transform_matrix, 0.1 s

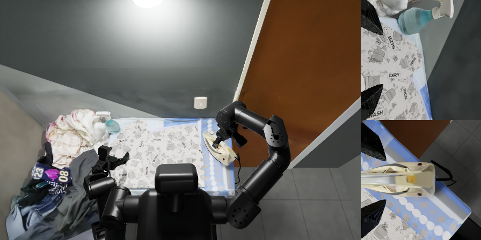R 424 -254 116, 0 0 -100, -65 76 0, 80. L 383 338 130, 80 -21 -56, -26 -97 -1, 95. Camera -139 -36 1332, 51 2 -86, 1 -100 -2
right matrix: -0.757 -0.654 -0.002 0.424 -0.654 0.757 0.003 -0.254 -0.001 0.003 -1.000 0.116; gripper: 0.080
left matrix: 0.538 -0.258 0.802 0.383 -0.151 -0.966 -0.209 0.338 0.829 -0.008 -0.559 0.130; gripper: 0.095

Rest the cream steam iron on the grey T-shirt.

right matrix: -0.757 -0.653 0.003 0.425 -0.653 0.757 -0.002 -0.256 -0.001 -0.004 -1.000 0.117
